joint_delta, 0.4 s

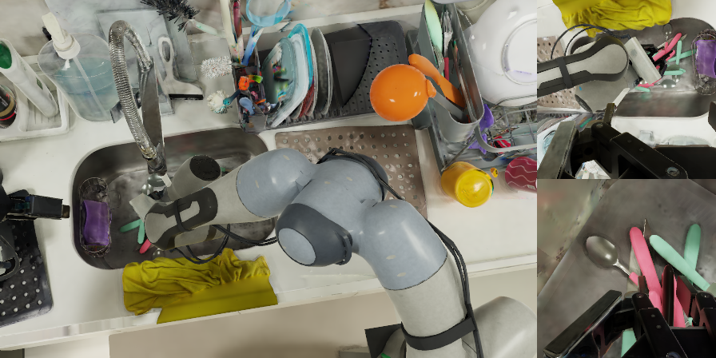R joints 28 63 24 -97 28 170 68, 412 256 -136, -10 48 -87, 86 49 17, 33. L joints 20 -38 3 -144 -21 101 37, 338 350 349, 9 -37 -92, 19 92 -35, 88. Camera 68 14 1203, 31 -5 -95, -15 -99 0

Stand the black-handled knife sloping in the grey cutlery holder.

R512541498551500495505501
